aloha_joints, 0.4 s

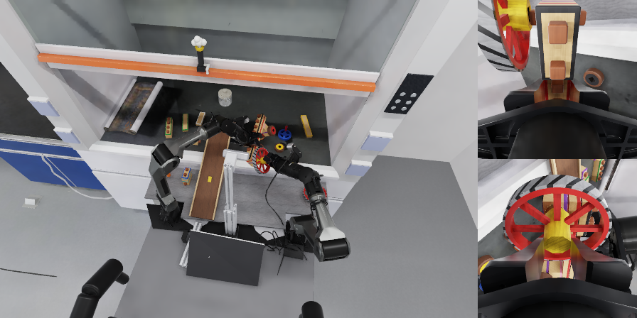R joints 19 46 -40 46 43 12, 193 -118 194, 54 68 -49, -4 60 80, 27. L joints -41 95 -87 -22 52 -30, 286 -47 172, 24 -60 -77, 14 80 -58, 31. Camera -461 -101 1108, 57 10 -82, 17 -98 1
[-0.716, 1.665, -1.523, -0.383, 0.909, -0.526, 0.36, 0.335, 0.801, -0.695, 0.796, 0.752, 0.217, 0.32]

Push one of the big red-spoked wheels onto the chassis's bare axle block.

[-0.731, 1.643, -1.541, -0.448, 0.870, -0.563, 0.18, 0.288, 0.860, -0.689, 0.878, 0.856, 0.127, 0.14]
